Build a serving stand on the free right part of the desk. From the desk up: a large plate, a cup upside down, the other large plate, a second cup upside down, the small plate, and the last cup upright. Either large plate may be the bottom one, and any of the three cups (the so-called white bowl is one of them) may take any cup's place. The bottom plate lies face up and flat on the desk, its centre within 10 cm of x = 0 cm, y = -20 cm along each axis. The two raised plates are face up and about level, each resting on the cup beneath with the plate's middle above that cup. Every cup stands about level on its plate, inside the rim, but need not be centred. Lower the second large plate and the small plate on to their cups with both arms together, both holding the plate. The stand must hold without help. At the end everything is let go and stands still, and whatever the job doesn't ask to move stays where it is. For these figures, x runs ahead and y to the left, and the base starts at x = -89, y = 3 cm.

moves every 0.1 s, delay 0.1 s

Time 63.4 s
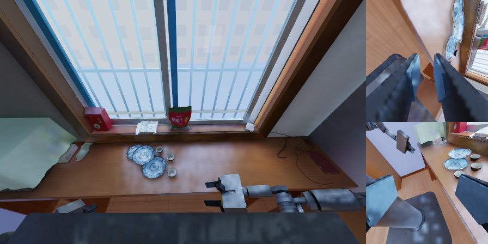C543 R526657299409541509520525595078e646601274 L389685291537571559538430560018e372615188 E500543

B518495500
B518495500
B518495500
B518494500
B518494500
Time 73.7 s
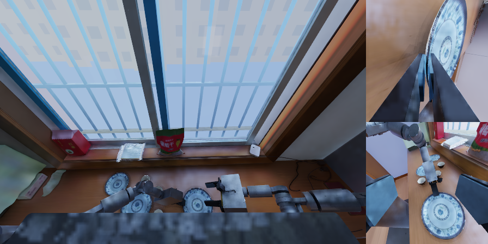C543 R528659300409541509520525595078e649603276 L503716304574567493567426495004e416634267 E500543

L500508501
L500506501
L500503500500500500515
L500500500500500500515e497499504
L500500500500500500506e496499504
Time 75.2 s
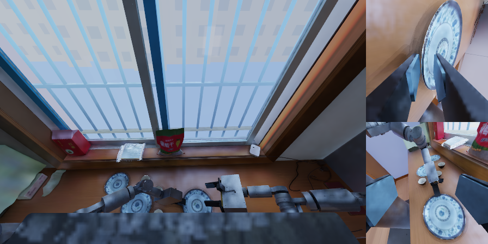C543 R528660300408539508520527594078e648603277 L501714306575566494566425495018e412633270 E500543

R491499504499500507500 L464465514504501511500
R488499506499500507500 L456470520506502515500
R486498507499500509500e487514499 L450478526508501519500
R484498507498500511500e484519496 L448489529508501520540e487495507
R483500507498500512500 L445499530508501520540e493496507
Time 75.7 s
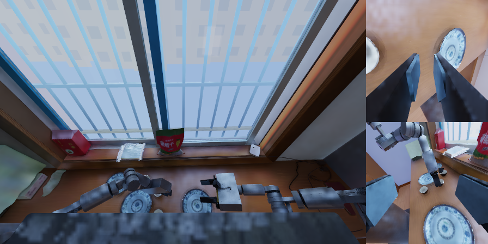C543 R521658304403523508515532593078e642607279 L476702317549587500586451487033e396632271 E500543

R483499507499500511500 L446501530508500520540
R484499506499499509500 L446501530508500521524
R488499505499499508500 L447501529508501521508
R490499505499500507500e486515493 L448501529508501520500e501497506
R492500504499500505500e490514491 L461500521506501515500e505501500
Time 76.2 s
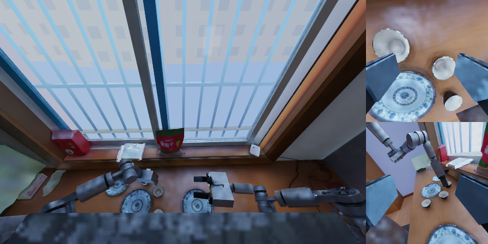C543 R514657308400506506508536593078e632613281 L445702334512598515598491481076e393629276 E500543

R495500502 L475500513503500509500
R498500501 L488501506501500504500
L499500502
hold
hold
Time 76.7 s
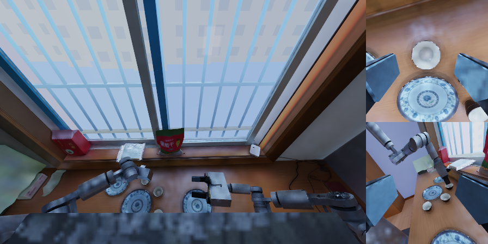C543 R512657308400504506507537593078e630616279 L439702337504598517598499481076e395629277 E500543

hold
L499511501
L499521502
L499525502
L500525503e514504496
L500519503e513504497
L502514501
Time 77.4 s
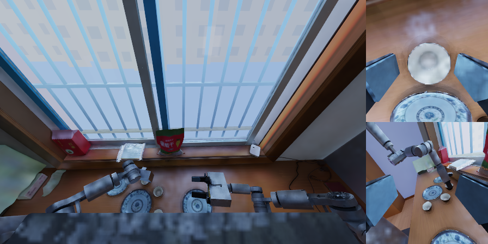C543 R512657308400504506507537593078e630616279 L439714339504598518598500480076e398630276 E500543

L501507501
hold
hold
hold
hold
L500500500500500500475
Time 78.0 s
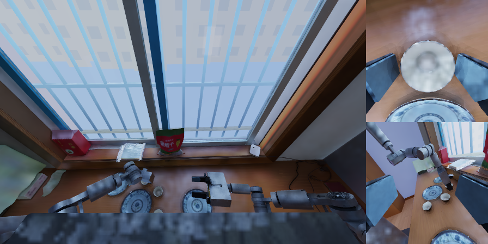C543 R512657308400504506507537593078e630616279 L439716338504598517598500480076e400630276 E500543

L500500500500500500475
L500500500500500500489
L500500500500500500493
L500500500500500500493
L500500500500500500493
L500488500
L500476500
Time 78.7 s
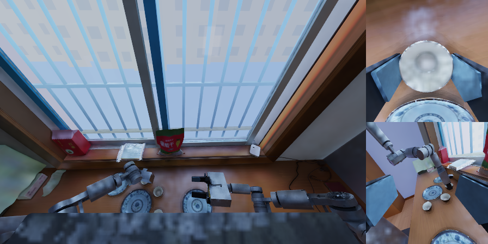C543 R512657308400504506507537593078e630616279 L439714338504598517598500480060e399630276 E500543

L516466492497497488490
L530458484493494477490
L536462481491493473490
L540467480490492470490
L540468479489492469490
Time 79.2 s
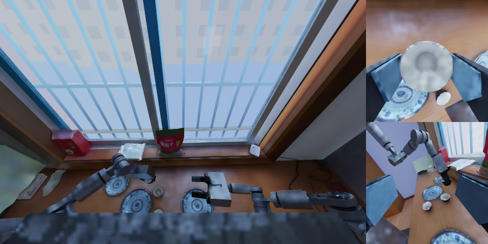C543 R512657308400504506507537593078e630616279 L456694331542591507591458494060e394631271 E500543

L540468478489492469490
L539468478489492469490e506511473
L539468478489492469490e511512471
L541467478489491469490
L540468478489492469490
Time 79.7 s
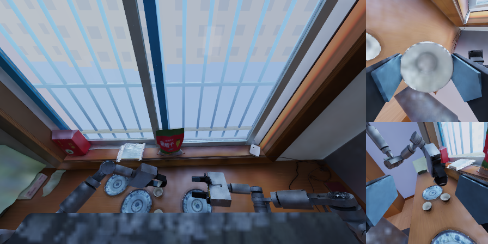C543 R512657308400504506507537593078e630616279 L478675319586551502549415519060e396636258 E500543

L539469478489492470490
L538469478489492470490
L530476483492494476490
L521483488494495483490
L511492494496498492490
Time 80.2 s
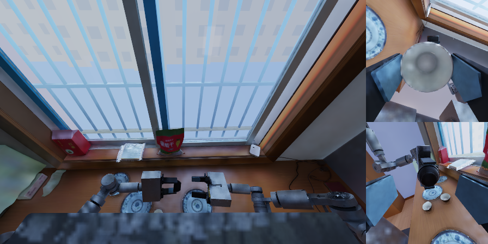C543 R512657308400504506507537593078e629616279 L496660309599504510500407536060e406640245 E500543

L503500498
hold
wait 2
R492502499
R483504499500500501500
R474503499
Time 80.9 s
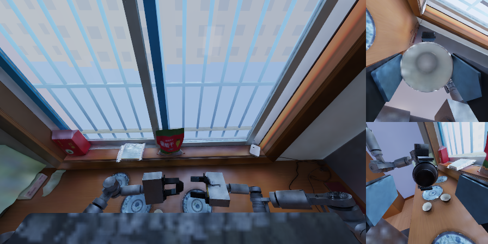C543 R509658308400503506507537593078e626618279 L497659309599503510499407537060e408640243 E500543

R468503500
R472501500e478511496
R479500500e483510495
R485500501
R488500500
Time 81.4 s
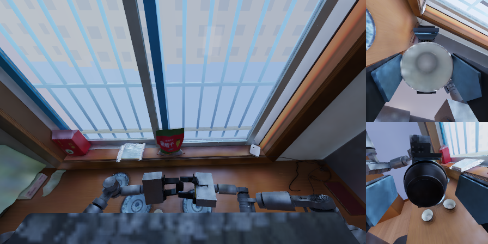C543 R496659308400503506507537593078e617622279 L497659309599503510499407537060e408640243 E500543

R494500500500500500474
R499500500500500500474
R500500500500500500488
R500500500500500500493
R500500500500500500493
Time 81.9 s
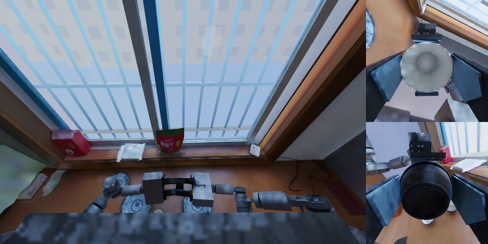C543 R494659308400503506507537593059e615623279 L497659309599503510499407537059e408640243 E500543

R500500500500500500493
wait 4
L500500500500499500518
L500500500500500500518
L500500500500500500508
hold
hold
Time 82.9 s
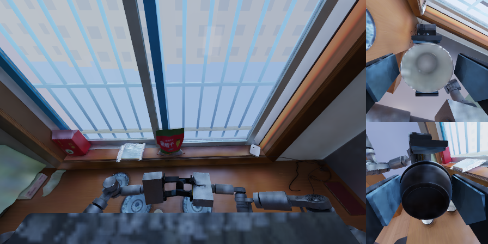C543 R494659308400503506507537593059e615622279 L497659309599503510499407537077e407640243 E500543

hold
L490500501
L480501502
R508502500500501498490 L463510499501499505500
R516504499499502496490 L451517494502499510500
R517513499495504487504 L446524490503498515500
R515521498492506479500 L445528489504497517500
